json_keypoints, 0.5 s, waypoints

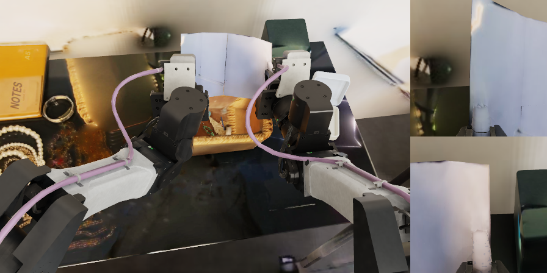R 437 -234 174, 95 6 -29, 4 -100 -8, 9. L 449 -62 170, 95 -16 -27, -15 -99 8, 8. Camera -13 -18 834, 44 -10 -89, -12 -99 5
{"right": {"points": [322.5, -241.9, 209.3, 436.3, -220.2, 175.2, 437.5, -248.7, 172.9]}, "left": {"points": [335.5, -42.7, 203.2, 447.2, -76.0, 171.6, 451.3, -48.1, 169.4]}}

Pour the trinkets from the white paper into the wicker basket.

{"right": {"points": [324.7, -241.1, 214.5, 439.5, -218.4, 185.1, 441.2, -243.7, 183.1]}, "left": {"points": [334.4, -41.0, 208.9, 447.5, -71.8, 180.8, 450.9, -48.0, 178.6]}}
